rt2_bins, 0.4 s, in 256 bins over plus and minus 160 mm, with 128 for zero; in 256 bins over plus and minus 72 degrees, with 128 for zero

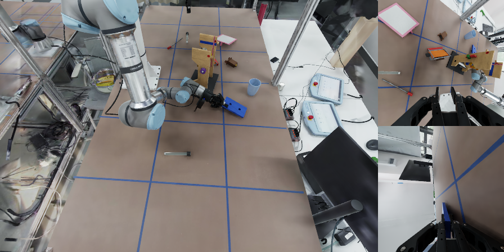R 606 -294 46, 89 -35 -31, -29 10 -95, 15. L 330 325 345, 9 -45 -89, 17 -87 46, 35. Camera 414 -1141 1008, -3 58 -82, 100 6 0

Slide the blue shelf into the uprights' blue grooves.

0 128 128 152 128 128 128 254 128 128 128 128 128 128 152
